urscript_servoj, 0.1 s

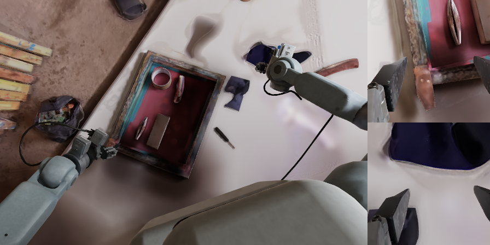R joints -41 35 -25 81 110 -11 47, 461 -437 98, 35 -21 -91, -59 -81 -4, 67. L joints 37 -20 43 -101 -48 20 7, 375 234 152, 35 -39 -85, -75 -66 0, 68. Camera 129 35 1206, 21 -7 -98, -32 -95 0
servoj([-0.7107, 0.6119, -0.4359, 1.4218, 1.9274, -0.1916, 0.8220]) # right
rq_move(86) # right
servoj([0.6520, -0.3570, 0.7430, -1.7577, -0.8441, 0.3416, 0.1225]) # left
rq_move(85) # left

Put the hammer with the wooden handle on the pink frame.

servoj([-0.7558, 0.6129, -0.3399, 1.3846, 1.9967, -0.1628, 0.8800]) # right
rq_move(89) # right
rq_move(83) # left
